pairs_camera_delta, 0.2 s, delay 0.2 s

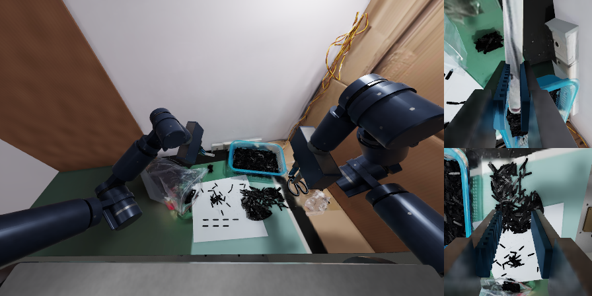R 244 99 481, 1 63 78, -1 78 -63, 24. L -92 23 690, 29 36 89, 21 -93 31, 8. Base. Head 0 51. Camera 703, 0 -62 -78

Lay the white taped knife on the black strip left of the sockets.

R: rotation rx=+0.0 ry=+0.1 rz=+0.0 grip=+1 | L: position x=-51 y=+4 z=+110 rotation rx=+7.3 ry=-8.9 rz=-15.4 grip=-8 | base forward=+0 left=+0 turn_left=+0.0
